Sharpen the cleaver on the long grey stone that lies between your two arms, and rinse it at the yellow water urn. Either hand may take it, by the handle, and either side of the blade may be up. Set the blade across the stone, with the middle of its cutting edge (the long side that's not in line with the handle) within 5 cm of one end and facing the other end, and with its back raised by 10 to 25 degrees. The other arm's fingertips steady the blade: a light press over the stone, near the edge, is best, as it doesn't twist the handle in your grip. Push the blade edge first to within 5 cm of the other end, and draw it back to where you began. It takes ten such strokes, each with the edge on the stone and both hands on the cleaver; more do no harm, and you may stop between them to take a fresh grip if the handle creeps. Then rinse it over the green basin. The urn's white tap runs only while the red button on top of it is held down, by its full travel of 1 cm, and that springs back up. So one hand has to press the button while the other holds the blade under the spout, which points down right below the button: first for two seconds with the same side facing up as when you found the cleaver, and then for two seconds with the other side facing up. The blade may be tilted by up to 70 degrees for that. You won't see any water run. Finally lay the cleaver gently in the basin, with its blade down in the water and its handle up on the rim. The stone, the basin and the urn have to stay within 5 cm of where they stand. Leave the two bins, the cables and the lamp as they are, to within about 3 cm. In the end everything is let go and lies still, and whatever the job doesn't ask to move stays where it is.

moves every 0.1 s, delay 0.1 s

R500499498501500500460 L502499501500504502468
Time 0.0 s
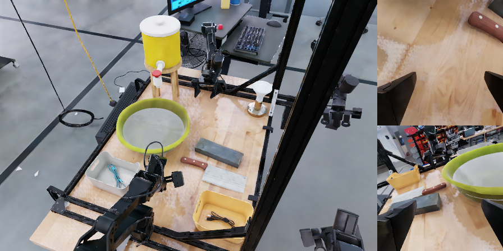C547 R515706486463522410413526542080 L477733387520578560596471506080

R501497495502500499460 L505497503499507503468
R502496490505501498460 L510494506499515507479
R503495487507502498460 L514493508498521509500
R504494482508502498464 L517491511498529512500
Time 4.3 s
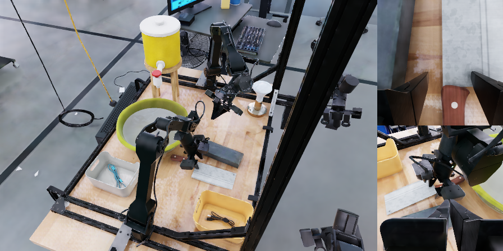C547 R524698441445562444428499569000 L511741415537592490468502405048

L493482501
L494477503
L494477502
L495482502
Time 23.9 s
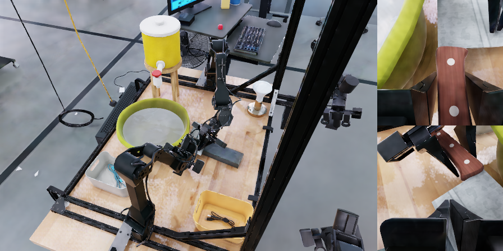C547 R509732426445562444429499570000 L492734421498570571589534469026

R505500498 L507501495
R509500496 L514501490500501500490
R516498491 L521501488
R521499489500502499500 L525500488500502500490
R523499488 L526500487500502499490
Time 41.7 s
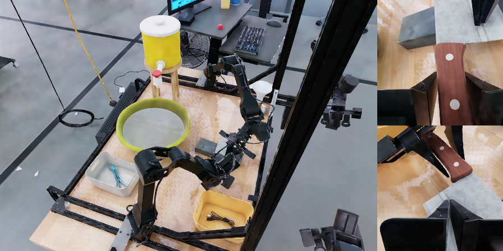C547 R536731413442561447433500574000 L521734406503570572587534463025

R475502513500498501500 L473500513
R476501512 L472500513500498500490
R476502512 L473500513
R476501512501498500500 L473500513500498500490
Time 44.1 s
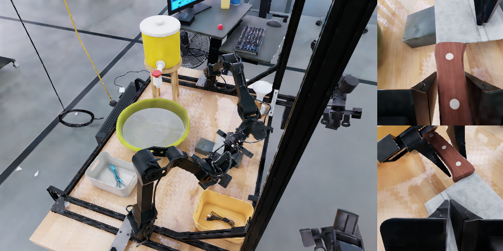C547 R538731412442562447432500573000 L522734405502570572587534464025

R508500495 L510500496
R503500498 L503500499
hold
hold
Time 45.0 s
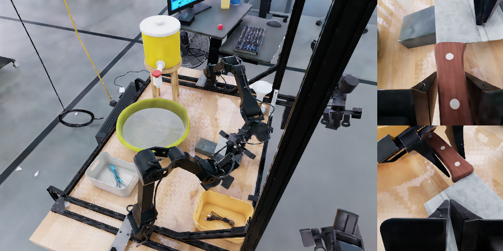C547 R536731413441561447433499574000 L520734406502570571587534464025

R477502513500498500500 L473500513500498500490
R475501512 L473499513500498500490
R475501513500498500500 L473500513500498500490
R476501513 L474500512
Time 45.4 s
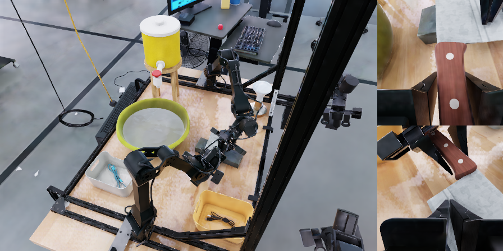C547 R526731418443561446431500573000 L509734411501570572588534466025

R476501513501498500500 L474500512500498501490
R476501512 L473500513
R476501513500498501500 L474500512500499500490
R476501513 L473501512500499500490
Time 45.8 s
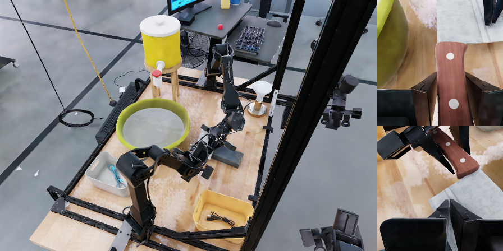C547 R516731423444562445430500571000 L499734416499570572588534468025

R480501511500498500500 L478500510
R483500508 L482501508500499500490
R497499502 L497501501
R508499496 L510501495
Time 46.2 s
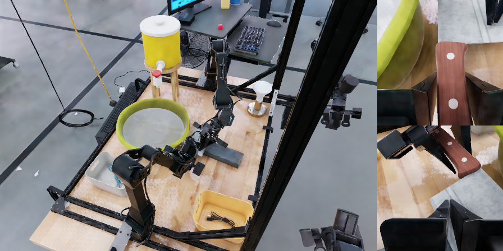C547 R510731426445562444428500570000 L492734418498570572589534469025

R518499490500501500500 L520500490500501500490
R523499488 L525500488
R525498487500502500500 L527500487500502500490
R525499487 L527500487
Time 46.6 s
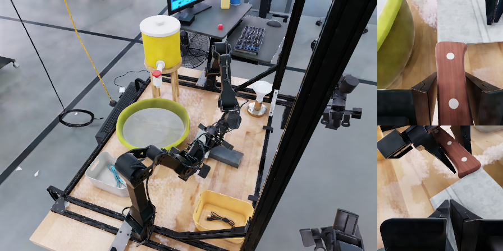C547 R519732421444562445429499570000 L501734414499569572588535469025

R525498487500501500500 L527500487500502499490
R525498487499502499500 L527500487
R525498487 L527500487499502500490
R525498487 L527500487
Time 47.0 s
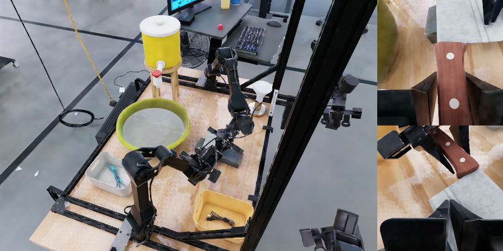C547 R529731417443562446431500572000 L511734409500569572588534467025

R525498487499502500500 L527499487500502500490
R525499487 L527500487
R521498489 L523500489500502499490
R517499491500501500500 L519500491
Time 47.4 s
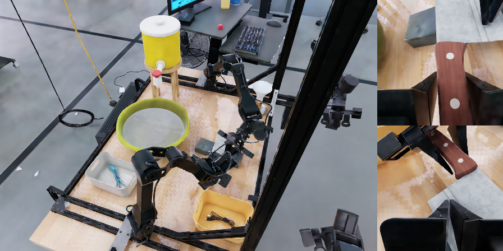C547 R538731412442562446432500573000 L522734405502569572587534465025

R503500498 L504499499
R492500504 L491499505
R482501509500499500500 L480500510500499500490
R478502511 L475500512
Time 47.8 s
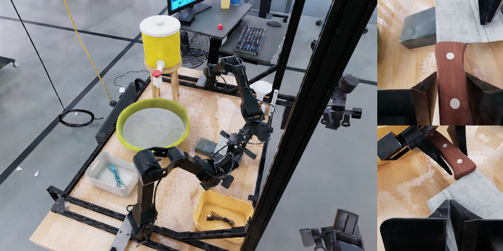C547 R537731413441561447433499574000 L520734406502569572587534464025

R476502513501498500500 L473500512500498501490
R475501512 L473501512
R475502513500498500500 L474500513500498500490
R475501513 L473501512
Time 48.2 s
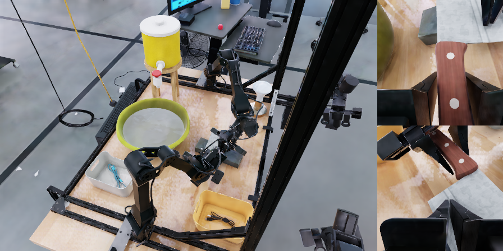C547 R526731418443561446431499572000 L509734411501569572588534466025

R475501513 L473501512500498500490
R475501513501498500500 L473501512
R476501513 L473501512500498501490
R475501513 L473501512
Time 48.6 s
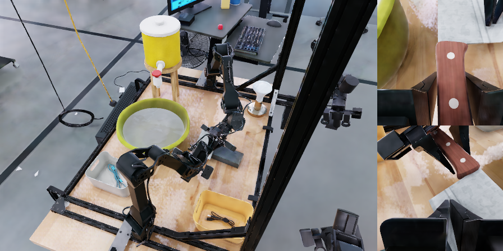C547 R516731422444562445429499571000 L499734416499569572589534468025

R480500511500499500500 L478500510
R483501509 L481500508499499500490
R492500504 L490501503
R497500502 L497501501
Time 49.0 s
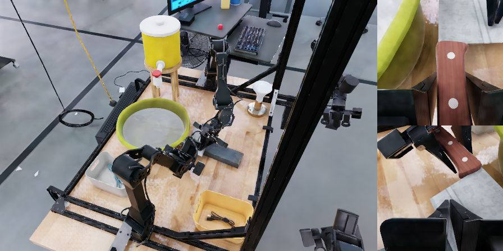C547 R509731426445562444429500570000 L492734419498570572589533470025

hold
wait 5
R504499497 L506501497
R508498495 L513502494
R516499492 L521502490500502500490
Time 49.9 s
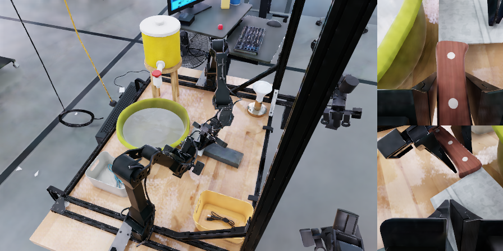C547 R511732425445563444428499570000 L494734418497569572589534470025

R521499489500502500500 L525501488
R524499487 L527501487
R525499487 L527501487500502500490
R524498487499502500500 L526500487500502500490
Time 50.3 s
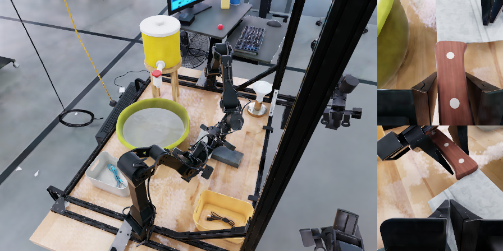C547 R520732421444562445430499571000 L504734413499569572589534468024

R524499487 L527500487
R525499487 L527500487500502500490
R525499487499502500500 L526500487
R525498487 L526499488500502499490
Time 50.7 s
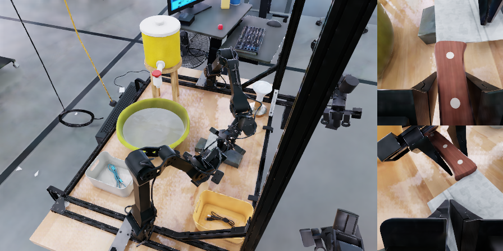C547 R531731416443562446431499572000 L514734408501569572587535466024

R524498487500502499500 L527499488
R520499489 L523499489500502500490
R516499491 L518500491
R502501498 L503500499
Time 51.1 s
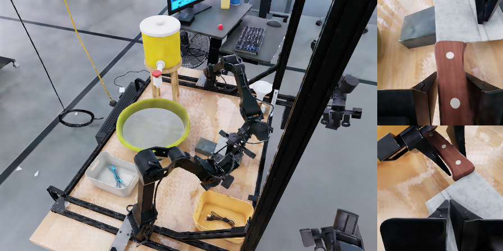C547 R539731412442562447432500573000 L523734404502569572587535464024

R491501504 L490500505
R480501509 L479500510500498500490
R477501510500499501500 L475500512
R474502512 L473500512
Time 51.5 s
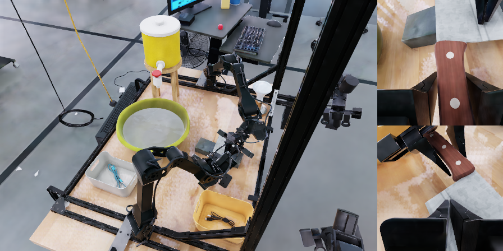C547 R534731414442562447432499573000 L517734407502570572587534465024

R474502512500498500500 L473500512500498500490
R474500513 L473500513
R475501513 L473500513500498500490
R475501513500499501500 L473500513
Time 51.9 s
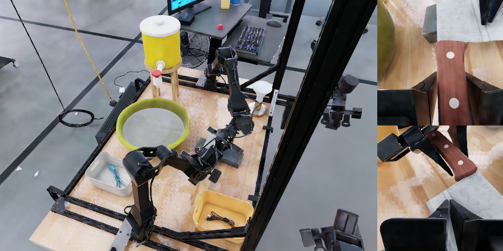C547 R523731419443562446431500572000 L507734412501570571588534466024

R474501513500498501500 L473500512501498500490
R474501513 L473500512
R475502513 L472500512500498501490
R479501511501499500500 L478500511
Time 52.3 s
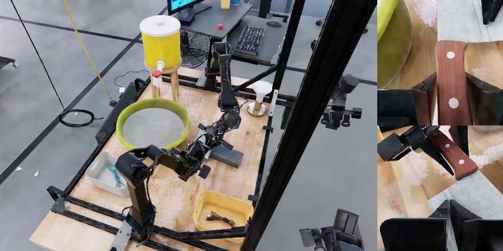C547 R513731424444562444429500571000 L496734417499570572589534468024

R483500509 L482500509
R496500502 L496500501
R507499496 L509500495
R518499491 L520500490
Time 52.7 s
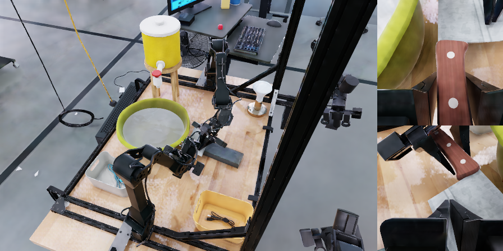C547 R511731425445562444428499570000 L494734418498570572589534469024

R522499489499502500500 L525499488500501499490
R524499487 L527500487
R524499487 L527500488500502500490
R524499487500502500500 L526500488
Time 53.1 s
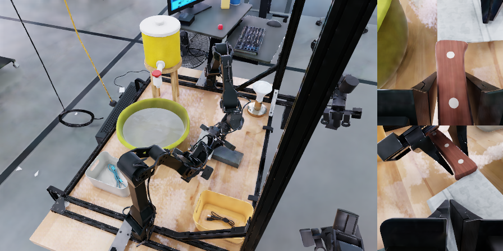C547 R521731421444562445429500571000 L504734413499570572588534468024

R525498487 L527498488500502499490
R524498487500502500500 L527499488
R524499487 L526499488500502500490
R524499487499502500500 L526499488
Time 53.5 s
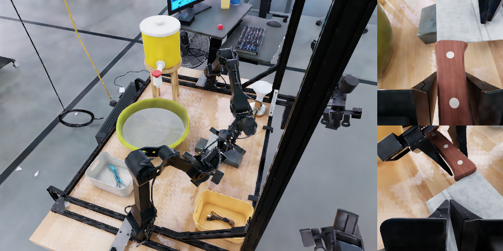C547 R531731416443562446431499572000 L514735408501570572587534465024

R524499487 L527499488501502499490
R520499489500502500500 L522499489
R516499491 L518499491
R507499496 L510499496
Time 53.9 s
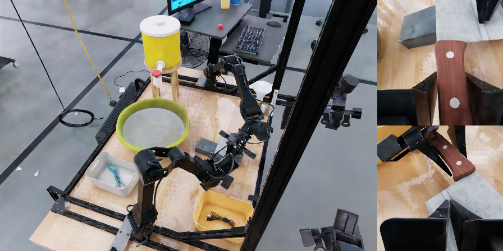C547 R539731412442562447432499573000 L523735404502569572587534464024

R502500499 L504499499
hold
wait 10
R493499503 L492499504
R487499506 L484498507
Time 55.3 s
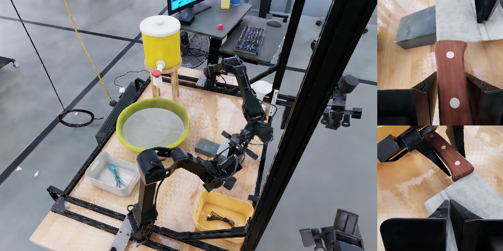C547 R540731412442562447433499574000 L523735404503569572587534464024

R480501510500499500500 L478499510500499501490
R478502511 L475500511
R476502512500498500500 L474501512500498500490
R475501512 L473501512
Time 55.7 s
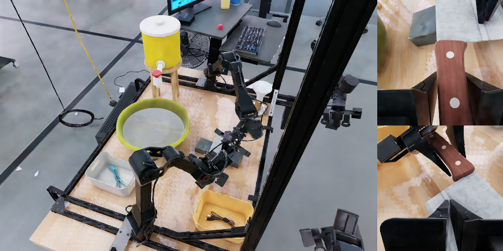C547 R530731416442561447432500573000 L514734408501569572587535465024

R476501512500498500500 L474500512500498500490
R476500512 L474501512
R475501513501498500500 L474501512500499500490
R475501513 L475500512500499500490
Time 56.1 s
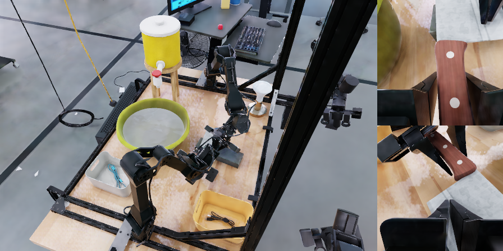C547 R520731421443562446431499572000 L504734413500569572588534467024

R475501513 L474500511499498500490
R476501513500498500500 L474500512
R480500510 L478501510
R484500508 L483501508500499501490
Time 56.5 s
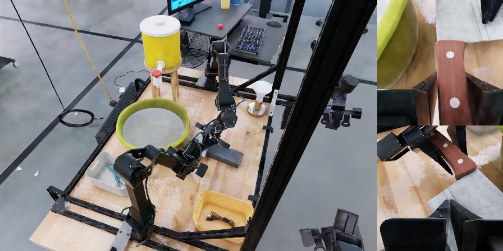C547 R510731425445562445429499570000 L493734418498570571589534469024

R497499502 L498501500
R507499497 L510500495500501500490
R518498490499501500500 L521500490
R522499488 L525501488500502499490
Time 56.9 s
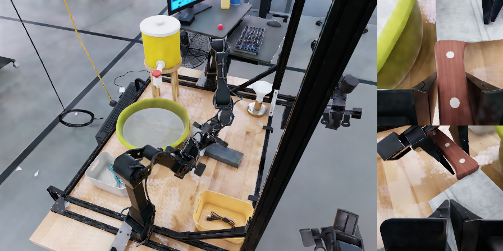C547 R513731424445562444428500570000 L496734417498570572588535469024

R524498487 L526501487
R524498487500502500500 L526501487499502500490
R524499488 L526500487
R524499488500502500500 L526501487500502500490
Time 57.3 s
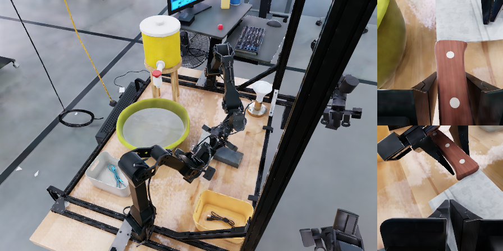C547 R523731419444562445430500571000 L506734412499570572588535467024

R524499488 L526501487500502499490
R525499487500502500500 L526501487
R524499487 L526501487499502500490
R524499487500502500500 L526500487
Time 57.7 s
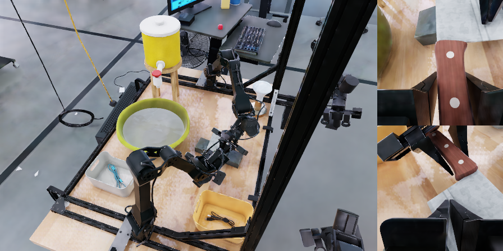C547 R533731415443562446431499573000 L516734408501569572587535466024

R520499489 L522500489500502500490
R516499492 L518500491
R503501498 L503501498
R492501504 L491501504
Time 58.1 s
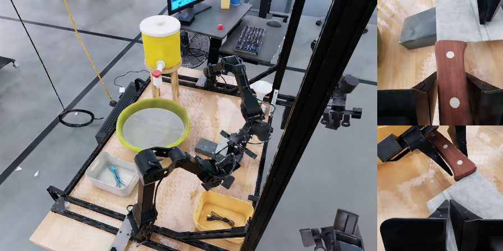C547 R539731412442562447432500573000 L523734404502569572587534464024

R481502509 L480502509499499500490
R477501511500499500500 L476500511
R475501512 L474501511500498500490
R475501512500498500500 L474501512
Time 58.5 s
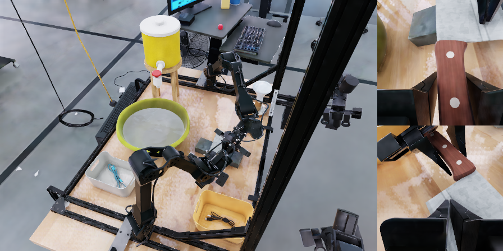C547 R530731416442562447432499573000 L514734408501570572587534465024

R476501513 L474500512500498500490
R476501513500498500500 L474500512
R476500512 L474501511500499500490
R475500513500498500500 L474502511500499501490
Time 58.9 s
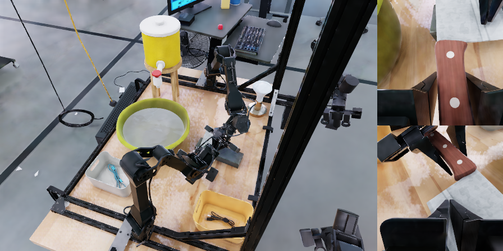C547 R520731421443562446430499572000 L504734413500570572588534467024

R475501513 L474501512
R476500512500498501500 L474500512499498500490
R480500510 L479501509
R484500508 L483500508
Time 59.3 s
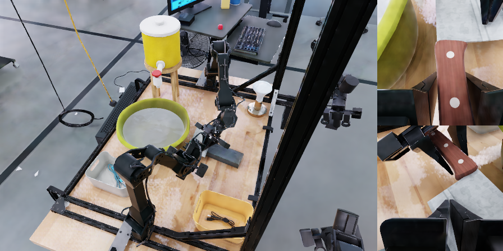C547 R510731425444562445429498570000 L494734418498570571589534470024

R492499504 L491501504
R498500502 L497501501
hold
hold
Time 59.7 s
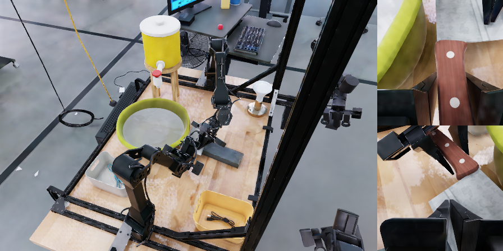C547 R508731426445562444429499570000 L491734419498570571589534469024

L500502498
L500502499
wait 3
R499501499 L500502500498499502490
R500502499 L499503501496498502490
R501501499 L499504501495498502490
R501502499 L498506501494498502490
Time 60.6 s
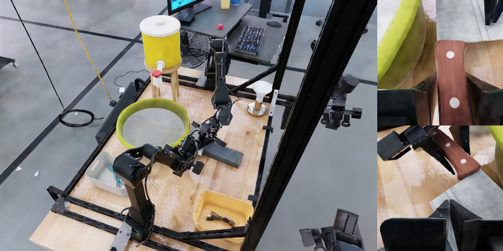C547 R509732426445562444428499570000 L492734419496572569589533470024

R500502500 L499504500496499502490
L499503499
hold
L499502499
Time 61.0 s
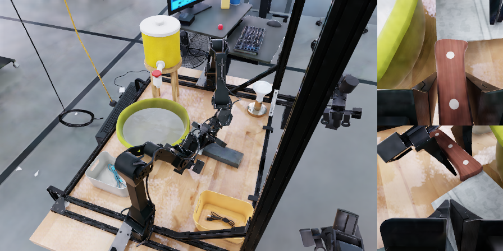C547 R509732426445562444428499570000 L491735420495574567589533470024

L499502499
L499502499
L500502499
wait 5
R505499497 L505500495
R510500494 L511501490
R518500490500501500500 L520501488500501500490
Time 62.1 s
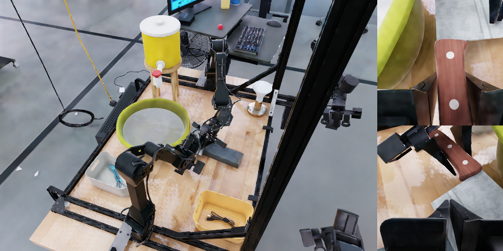C547 R510732425445562444428499570000 L493736418494575566589534470024

R523498488 L525500488
R525498487500501499500 L527499488500502499490
R525499487500501499500 L528498488
R525498487499502500500 L528498488501502499490
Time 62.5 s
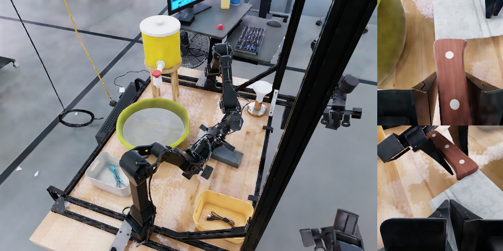C547 R520732421444563445429499571000 L503736413495575566588534468024

R525498487 L528497489
R526499487499502500500 L528498488500502499490
R526499487 L527498488
R525498487 L527498488501502499490
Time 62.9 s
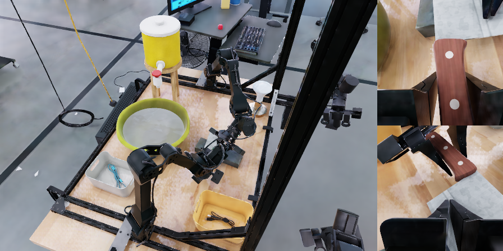C547 R530732416442561446431500573000 L513736408497575566588534466024

R525499487501501500500 L528498488
R521499489 L524498491
R518499492500502499500 L520498493500501499490
R509500495 L511498496
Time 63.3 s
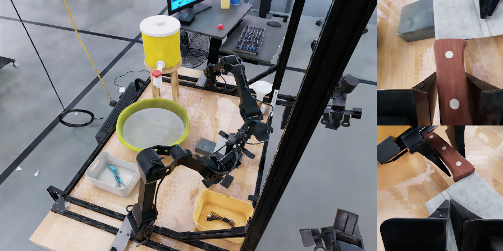C547 R539732412442562447432499574000 L522736404498575567587534465024

R503500498 L504498499
hold
L502499500
L501499500
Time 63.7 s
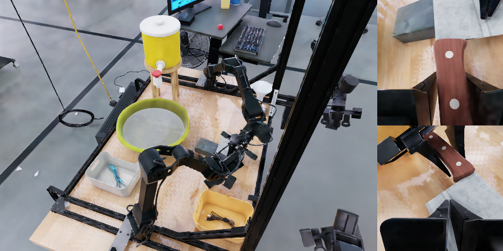C547 R540732411442562448433500574000 L523736404498575567587534464024

R497501501 L494497503
R495501503500499501500 L488496505500499500490
R486502508 L480498508
R480503511500498500500 L476499512501498500490
R475503513 L473500514
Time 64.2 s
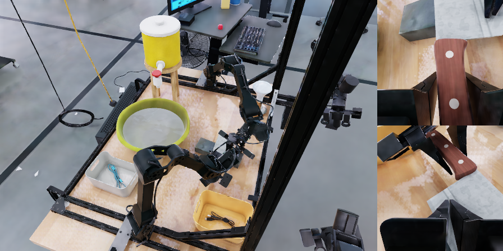C547 R534732414441561447432499574000 L517735406498575566587534465024

R476503513500498500500 L473499513501498500490
R476503513 L473498513
R476502513501498500500 L473499513500498500490
R475502513 L474499513
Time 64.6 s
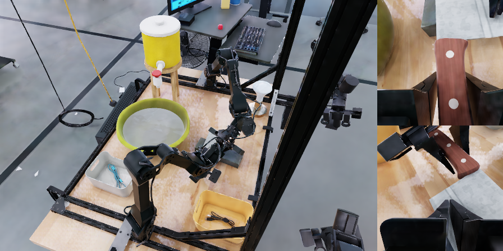C547 R524732418443561445431500572000 L506735411497575566588534466024

R476503514501498500500 L474499513500498500490
R476502513 L474499513
R475502513500498500500 L474499513501498500490
R479502512 L478499511
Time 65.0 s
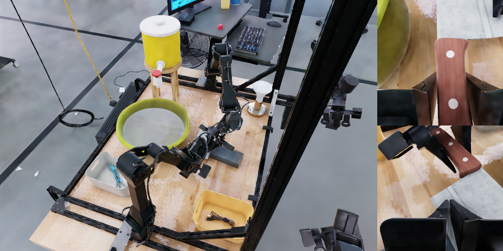C547 R514732423444562444429500571000 L495735416495575566589534468024

R483502510 L482499510501498500490
R497501502 L497498503
R508500496 L509499496500500500490
R518499491 L520499491
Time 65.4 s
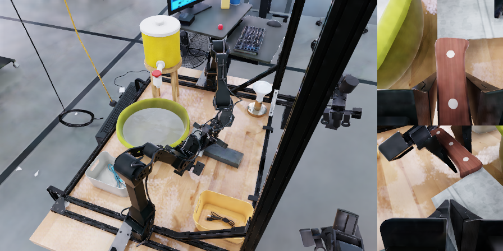C547 R512732424445562444429500570000 L493735417494575566589534470024

R523500489500501500500 L525499489500502500490
R524499488 L527499488
R525499487500502500500 L527499488500502499490
R525499487 L527499488
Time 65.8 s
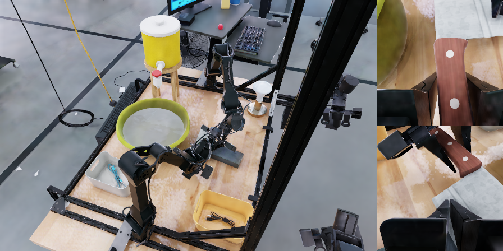C547 R521732420444562445429499571000 L503735412495575566588535468024

R526499487500502500500 L528498488501502499490
R525499488 L527498488
R525499488 L527499488500502499490
R525499488500501499500 L528499488
